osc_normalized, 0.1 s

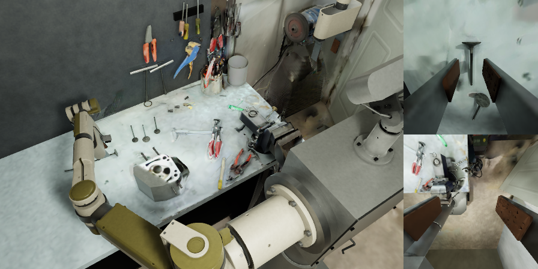R 425 -380 418, -3 1 -100, -2 -100 -1, 84. L 701 433 57, 13 -16 -98, -98 15 -16, 34. Camera -121 442 1069, 54 -31 -78, -50 -86 0

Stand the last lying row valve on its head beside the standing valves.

[0.000, 0.000, 0.000, 0.000, 0.000, 0.000, -1.00, 0.006, -0.011, -0.048, 0.000, 0.000, 0.000, 0.55]
